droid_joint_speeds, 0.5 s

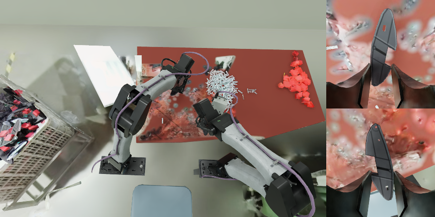R joints 33 65 36 -42 24 49, 197 -158 69, 47 -18 -86, -35 -94 1, 36. L joints -34 118 88 -35 -9 -13, 388 -12 57, 43 -11 -90, -32 -95 -3, 33. Camera -40 32 854, 37 2 -93, 4 -100 -1

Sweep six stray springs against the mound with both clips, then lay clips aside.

[0.44, 0.24, 0.15, -0.06, 0.09, 0.32, 1.00, 0.28, -0.16, -0.24, 0.08, 0.23, 0.37, 1.00]
